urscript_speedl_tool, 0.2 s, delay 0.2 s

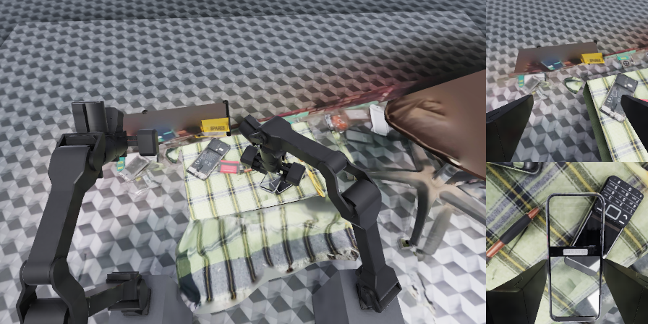R 73 804 469, 10 99 10, 88 -4 -46, 49. L -308 600 465, 0 67 74, 100 0 0, 86. Camera 862, -2 84 54, 100 3 0

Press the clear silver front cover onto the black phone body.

speedl(in_tool([0.045, 0.047, 0.006, -0.07, 0.10, 0.68]), a=5) # right
rq_move(128) # right
speedl(in_tool([0.000, 0.000, 0.000, 0.00, 0.00, 0.00]), a=5) # left
rq_move(0) # left
